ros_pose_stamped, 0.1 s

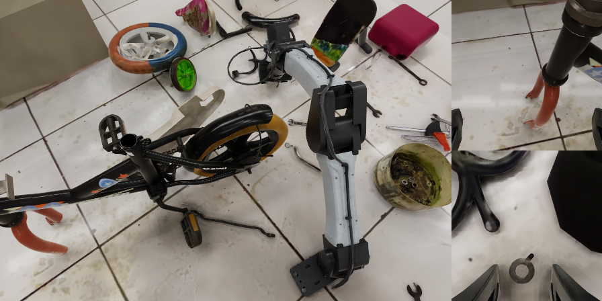R 578 -386 14, 43 -18 -88, -38 -92 0, 39. L 276 389 304, 84 0 -54, 0 -100 0, 98. Camera 112 17 702, 37 -19 -91, -45 -89 0
right_pose: {position: {x: 0.5776, y: -0.3863, z: 0.0143}, orientation: {x: 0.952, y: -0.189, z: 0.237, w: 0.049}}
right_gripper: {position: 0.0386}
left_pose: {position: {x: 0.2760, y: 0.3887, z: 0.3038}, orientation: {x: 0.879, y: 0.002, z: 0.477, w: 0.001}}
left_gripper: {position: 0.0982}

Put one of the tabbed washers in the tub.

right_pose: {position: {x: 0.5798, y: -0.3853, z: 0.0062}, orientation: {x: 0.952, y: -0.190, z: 0.235, w: 0.049}}
right_gripper: {position: 0.0392}
left_pose: {position: {x: 0.2760, y: 0.3886, z: 0.3039}, orientation: {x: 0.879, y: 0.002, z: 0.477, w: 0.001}}
